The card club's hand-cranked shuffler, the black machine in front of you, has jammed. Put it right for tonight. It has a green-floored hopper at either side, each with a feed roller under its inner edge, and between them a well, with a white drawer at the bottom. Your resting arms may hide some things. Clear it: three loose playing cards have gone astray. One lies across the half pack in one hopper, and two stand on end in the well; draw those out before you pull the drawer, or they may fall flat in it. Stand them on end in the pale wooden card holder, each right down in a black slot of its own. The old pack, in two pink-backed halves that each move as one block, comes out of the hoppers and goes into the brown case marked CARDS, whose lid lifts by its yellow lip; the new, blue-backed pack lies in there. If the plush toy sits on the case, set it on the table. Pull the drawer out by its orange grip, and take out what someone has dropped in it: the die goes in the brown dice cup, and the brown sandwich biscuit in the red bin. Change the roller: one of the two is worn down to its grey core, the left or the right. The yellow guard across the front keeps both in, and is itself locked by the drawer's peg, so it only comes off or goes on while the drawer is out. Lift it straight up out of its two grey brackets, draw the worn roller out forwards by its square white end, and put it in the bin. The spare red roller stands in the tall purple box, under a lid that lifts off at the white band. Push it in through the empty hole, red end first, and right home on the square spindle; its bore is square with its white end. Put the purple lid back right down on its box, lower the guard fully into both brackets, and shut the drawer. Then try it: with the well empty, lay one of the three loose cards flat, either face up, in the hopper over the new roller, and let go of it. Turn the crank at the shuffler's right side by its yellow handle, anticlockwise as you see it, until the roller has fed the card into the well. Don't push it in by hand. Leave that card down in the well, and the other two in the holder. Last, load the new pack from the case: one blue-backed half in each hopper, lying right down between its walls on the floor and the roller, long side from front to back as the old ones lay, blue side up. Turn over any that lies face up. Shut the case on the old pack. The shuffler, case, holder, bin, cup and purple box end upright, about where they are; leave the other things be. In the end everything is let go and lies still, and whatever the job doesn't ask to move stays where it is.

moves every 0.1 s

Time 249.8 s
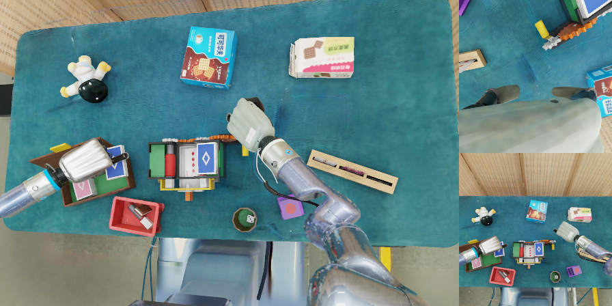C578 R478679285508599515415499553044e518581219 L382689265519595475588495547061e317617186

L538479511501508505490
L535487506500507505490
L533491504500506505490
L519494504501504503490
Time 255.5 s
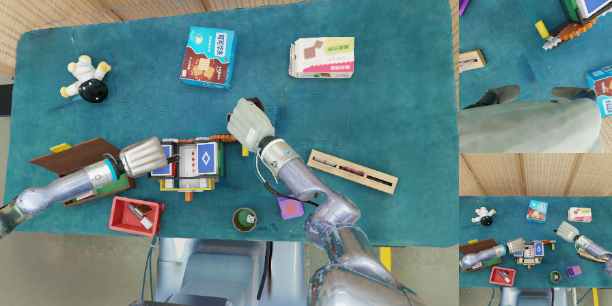C578 R478679285508599515415499553043e518581219 L408699266499596471594510531072e331614210

L487469501499493498495
L475474502498486496495
L467483503497482495500
L467488503497482494500
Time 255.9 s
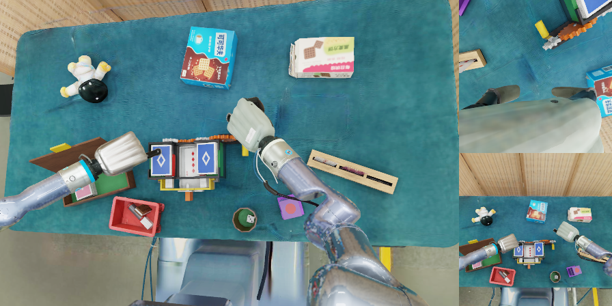C578 R478679285508599515415499553043e518581219 L398690267511594469587506549072e324605204

L466491502497482493500
L467490502497482493500
L467490502497481493500
L467491502497481493500
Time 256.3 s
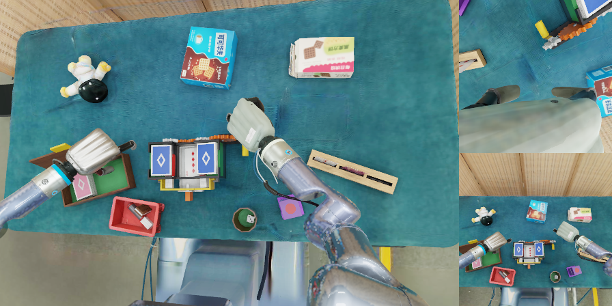C578 R478679285508599515415499553043e518581219 L385686268529591470571500570072e318605193

L466491501496482494500
L467491502496482494500
L467490502497482494500
L467491501497482493500
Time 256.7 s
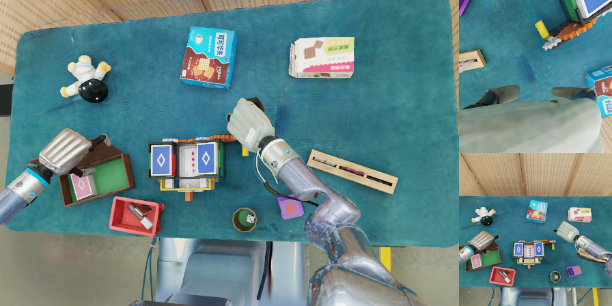C578 R478679285508599515415499553043e518581219 L371682268545585474551499586072e314602185

L466491502497482493500
L466491502497481494500
L467490501497481494500
L467490501496482494500
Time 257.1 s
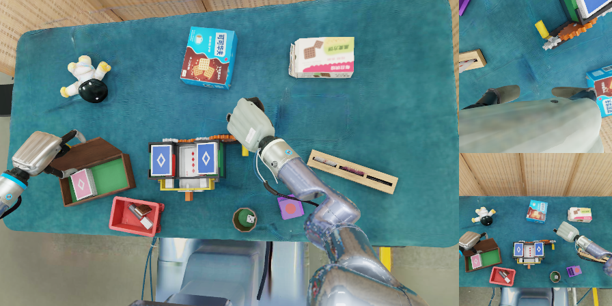C578 R478679285508599515415499553043e518581219 L358679269560579485526500597072e313598178

L467491501496482494500
L467491502497482494500
L480495501498490497500
L483496501498491497500
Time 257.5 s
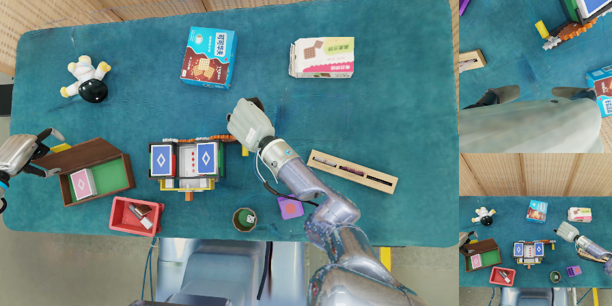C578 R478679285508599515415499553043e518581219 L348676269568574494506503600072e313594176

L481495500498489496500
L477496500498489497500
L486498500499493498500
L493504501500496499500
